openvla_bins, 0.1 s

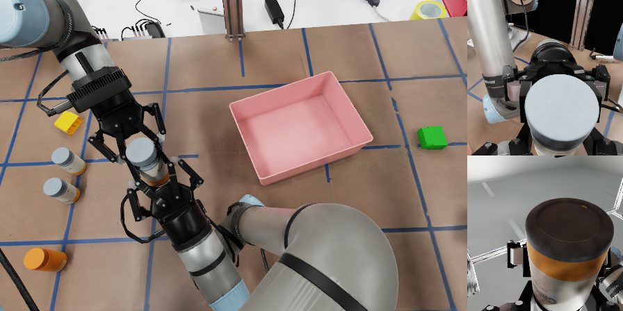R -157 2 529, -48 -87 -13, -85 50 -17, 50. L -157 14 568, 45 85 28, -85 50 -17, 51. Camera 820, -6 -41 -91

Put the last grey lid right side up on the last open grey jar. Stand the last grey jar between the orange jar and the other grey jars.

128 128 128 128 128 128 196 128 128 128 128 128 128 32
